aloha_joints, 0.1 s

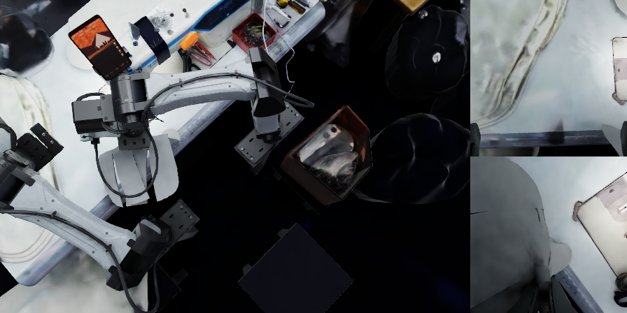R joints 57 95 98 -80 2 1, 194 70 224, 15 17 -97, 81 -58 3, 8. L joints 12 78 98 -82 6 12, 284 253 308, 47 -1 -88, -2 -100 0, 98. Camera -117 42 1075, 13 -12 -98, -70 -72 0
[0.212, 1.355, 1.703, -1.435, 0.106, 0.211, 1.00, 0.987, 1.661, 1.710, -1.390, 0.037, 0.024, 0.09]

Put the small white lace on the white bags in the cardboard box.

[0.212, 1.355, 1.703, -1.435, 0.106, 0.211, 1.00, 0.982, 1.635, 1.723, -1.410, -0.002, -0.001, 0.00]
